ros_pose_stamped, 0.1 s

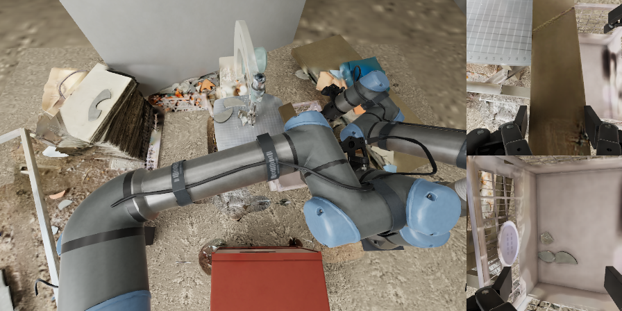R 461 -308 383, 5 34 -94, 16 -93 -33, 87. L 180 -173 607, 51 12 -85, 23 -97 -1, 56. Camera 1 74 1143, 38 -2 -92, -3 -100 1
right_pose: {position: {x: 0.4607, y: -0.3082, z: 0.3833}, orientation: {x: -0.982, y: -0.076, z: -0.036, w: 0.170}}
right_gripper: {position: 0.0871}
left_pose: {position: {x: 0.1799, y: -0.1727, z: 0.6065}, orientation: {x: -0.956, y: -0.109, z: -0.269, w: 0.034}}
left_gripper: {position: 0.0564}

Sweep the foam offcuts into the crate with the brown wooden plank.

right_pose: {position: {x: 0.4608, y: -0.3082, z: 0.3834}, orientation: {x: -0.982, y: -0.076, z: -0.036, w: 0.169}}
left_pose: {position: {x: 0.1618, y: -0.1519, z: 0.6312}, orientation: {x: -0.961, y: -0.072, z: -0.266, w: 0.022}}
left_gripper: {position: 0.0163}
